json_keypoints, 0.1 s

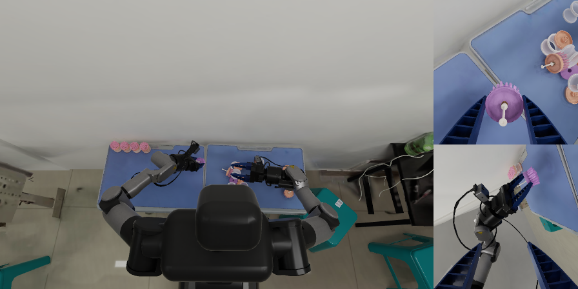R 316 -83 222, 18 98 -10, -43 -1 -90, 65. L 398 100 103, 26 -53 -81, -65 -71 25, 50. Camera 19 -4 1364, 36 0 -93, -1 -100 -1
{"right": {"points": [293.9, -200.3, 234.3, 333.8, -82.3, 260.9, 297.5, -83.5, 183.6]}, "left": {"points": [366.7, 163.5, 199.7, 375.2, 75.2, 111.5, 421.2, 125.5, 93.7]}}

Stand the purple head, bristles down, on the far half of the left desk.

{"right": {"points": [293.9, -200.1, 234.1, 333.9, -82.2, 261.1, 297.3, -83.2, 183.4]}, "left": {"points": [383.1, 161.5, 193.2, 401.7, 103.4, 88.8, 420.6, 124.8, 84.2]}}
